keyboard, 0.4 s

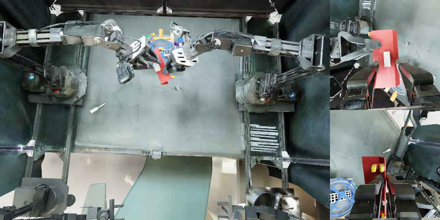R 5 723 279, -72 67 -21, -59 -74 -33, 2. L -35 721 306, 71 69 -16, -71 68 -20, 31. Camera 1016, 0 98 18, 100 0 0

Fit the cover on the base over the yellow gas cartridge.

R> x2 L> s1 x31
